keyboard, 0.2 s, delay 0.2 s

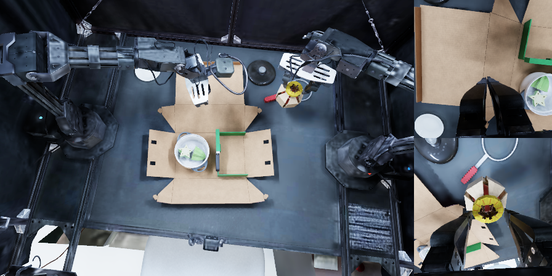R 281 724 382, 3 100 -1, 92 -3 -40, 50. L 3 754 377, 31 95 7, 17 2 -99, 0. Camera 897, 1 96 29, 100 -1 0

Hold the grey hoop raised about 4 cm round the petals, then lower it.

R> a12 s12 q5 x41 L> a29 f3 s3 e2 j3
